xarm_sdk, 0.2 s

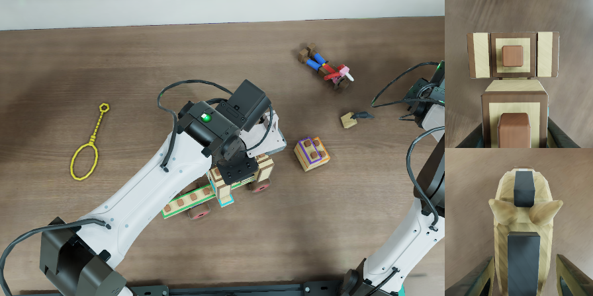R 477 -521 40, 54 -46 -70, -65 -76 0, 42. L 263 -13 188, 10 -24 -96, -93 -38 0, 31. Camera 29 31 896, 35 -1 -94, -3 -100 0
right.set_servo_cartesian([477.4, -521.3, 40.3, 179.8, -45.3, -40.3])
right.set_gripper_position(383)
left.set_servo_cartesian([263.2, -12.5, 187.6, -180.0, -15.3, -68.0])
left.set_gripper_position(284)

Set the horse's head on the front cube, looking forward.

right.set_servo_cartesian([477.6, -521.0, 40.3, 179.8, -45.3, -39.8])
right.set_gripper_position(0)
left.set_servo_cartesian([263.1, -12.4, 187.7, -180.0, -15.3, -68.0])
left.set_gripper_position(0)
